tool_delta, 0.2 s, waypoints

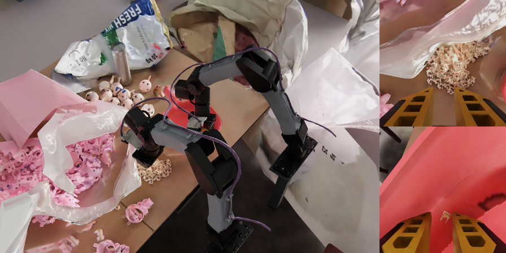R 47 1116 795, 1 85 -52, -95 17 26, 22. L -141 1040 652, -18 96 19, 55 -6 83, 21. Camera 1137, 0 80 60, 100 0 0

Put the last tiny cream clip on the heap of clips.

R498509506497500499499 L491463438505498501501
